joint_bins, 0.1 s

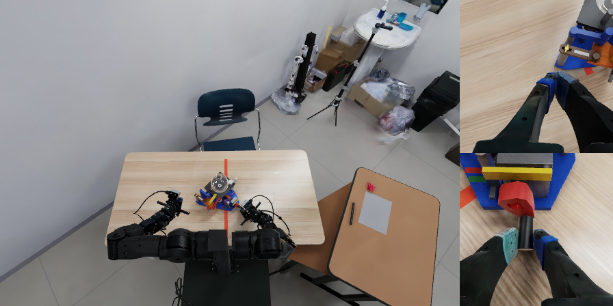R joints 7 29 -40 59 14 21 10, 285 -89 19, 55 60 -58, 74 -67 1, 13. L joints 10 -94 35 120 -77 13 -4, 270 220 208, 72 -27 -64, -35 -94 0, 0. Camera -172 -30 1359, 53 0 -85, -1 -100 -1

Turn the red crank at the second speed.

125 129 129 133 129 125 124 27 128 128 128 128 128 128 128 0
